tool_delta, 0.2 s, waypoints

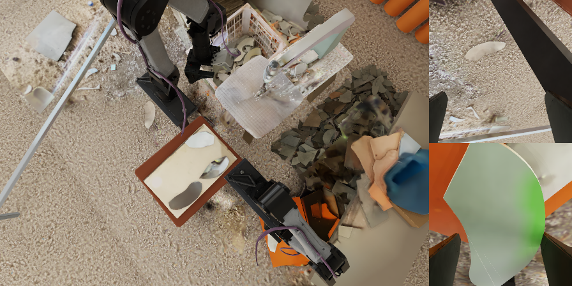R 295 1200 -182, 1 100 1, -69 2 -72, 68. L -72 764 411, 4 96 -27, -20 -26 -95, 84. Camera 747, 0 98 18, 100 0 0

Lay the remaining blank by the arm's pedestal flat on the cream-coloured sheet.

R533484453501506479459 L478491517499501492501
